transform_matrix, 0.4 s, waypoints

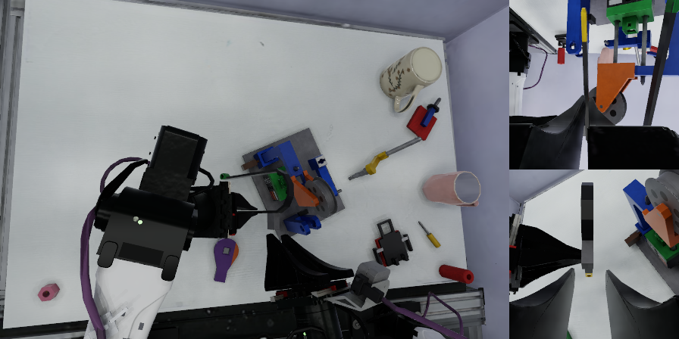R 238 50 247, 96 10 -27, -5 -87 -50, 29. L 284 95 207, -4 -59 -81, 100 -2 -3, 3. Camera 297 199 700, 12 -23 -97, -2 -97 23
right matrix: 0.278 -0.051 0.959 0.238 -0.491 -0.866 0.096 0.050 0.826 -0.498 -0.265 0.247; gripper: 0.029
left matrix: 0.000 0.999 -0.039 0.284 0.806 -0.023 -0.592 0.095 -0.592 -0.031 -0.805 0.207; gripper: 0.003

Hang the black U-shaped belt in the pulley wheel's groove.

right matrix: 0.274 -0.047 0.961 0.255 -0.493 -0.864 0.098 0.053 0.826 -0.501 -0.260 0.245; gripper: 0.030
left matrix: 0.000 0.999 -0.039 0.284 0.805 -0.023 -0.592 0.095 -0.593 -0.031 -0.805 0.207; gripper: 0.000
